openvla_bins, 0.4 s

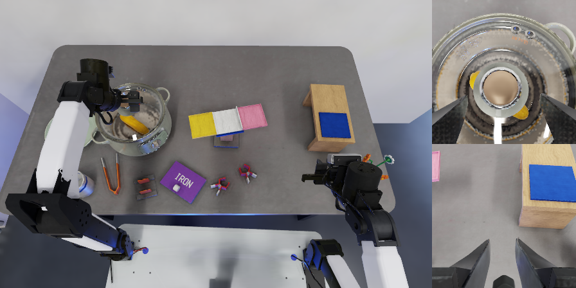R 305 52 694, 0 -44 90, 100 0 0, 24. L -291 -125 764, 0 -9 100, 100 -1 0, 70. Camera 855, 0 -41 -91

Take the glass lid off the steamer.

128 128 128 128 128 128 71 127 127 148 128 128 128 190
